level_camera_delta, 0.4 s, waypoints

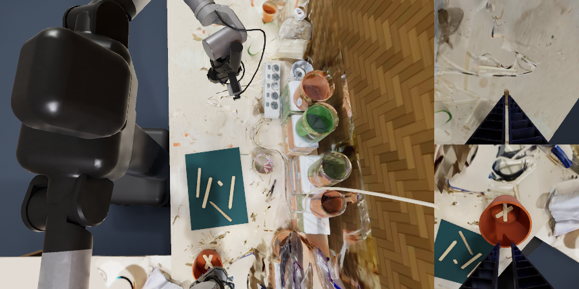R -33 934 -244, 0 100 0, -81 0 -59, 20. L 24 986 438, 1 100 -7, -94 -2 -35, 6. Camera 1102, 0 98 19, 100 0 0

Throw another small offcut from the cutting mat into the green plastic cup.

R500500500500500500499 L493496623505490501494
